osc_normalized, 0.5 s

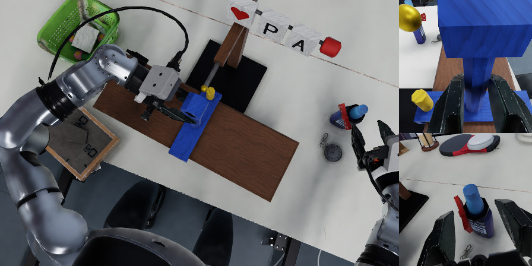R 388 -278 137, 81 47 -34, 50 -87 0, 45. L 280 33 175, -10 -92 -37, -99 10 1, 20. Camera 133 -37 833, 18 7 -98, 37 -93 0

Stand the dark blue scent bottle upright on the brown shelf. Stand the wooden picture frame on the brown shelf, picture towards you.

[-0.001, -0.002, -0.001, -0.001, -0.002, -0.004, -0.11, 0.086, -0.008, 0.002, 0.014, -0.015, 0.000, 1.00]
